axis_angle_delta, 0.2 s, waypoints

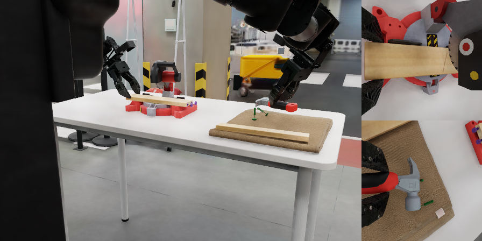R 489 -428 90, 21 45 -87, 90 -44 -1, 37. L 485 170 51, 1 -57 -82, -100 -1 0, 61. Camera -664 -673 349, 85 46 -27, 47 -88 0

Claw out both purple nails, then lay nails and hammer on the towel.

right position: 1.1 3.5 0.9; rotation: 0.27 0.25 0.93 2.1; gripper: 0.0
left position: 0.0 0.0 0.0; rotation: -0.46 -0.44 -0.78 0.1; gripper: 2.0
